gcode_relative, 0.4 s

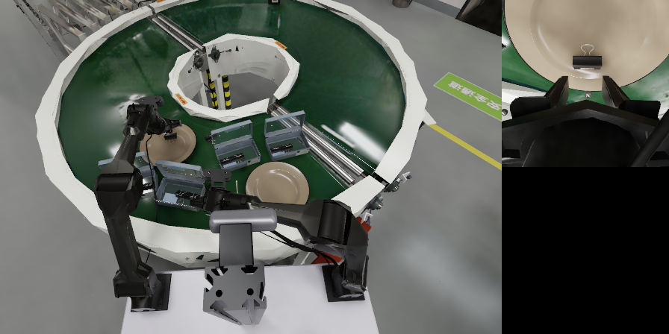R 224 77 106, 40 10 -91, 6 99 14, 37. L 554 294 99, 46 2 -89, -10 99 -3, 38. Camera -128 -18 877, 54 -2 -84, -6 -100 -2

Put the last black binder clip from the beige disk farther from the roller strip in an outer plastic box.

T1 G91 G1 X1.2 Y-0.3 Z0.3 A-0.1 B-0.5 C0.4 S37.8
T2 G91 G1 X0.0 Y0.0 Z0.0 A0.0 B0.0 C0.0 S38.2
